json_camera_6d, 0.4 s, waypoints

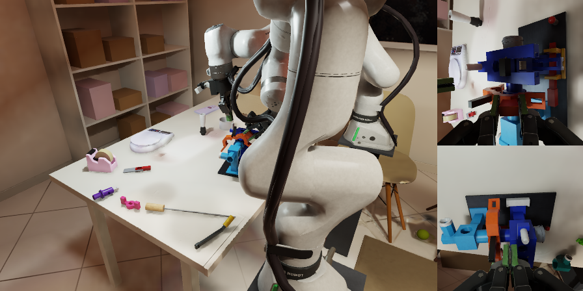R 44 -113 1125, 17 89 42, 34 -46 82, 0. L 121 -44 1096, -49 35 80, 68 72 11, 24. Camera 642, -1 -88 -48
{"right": {"position": [0.044, -0.113, 1.125], "rotation": [-0.926, -0.003, 0.377, 0.337, -0.455, 0.824], "gripper": 0.000}, "left": {"position": [0.121, -0.044, 1.096], "rotation": [0.540, -0.596, 0.594, 0.681, 0.724, 0.107], "gripper": 0.024}}

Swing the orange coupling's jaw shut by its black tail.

{"right": {"position": [0.046, -0.114, 1.125], "rotation": [-0.927, -0.002, 0.376, 0.335, -0.455, 0.825], "gripper": 0.000}, "left": {"position": [0.121, -0.045, 1.098], "rotation": [0.541, -0.599, 0.591, 0.682, 0.723, 0.108], "gripper": 0.000}}
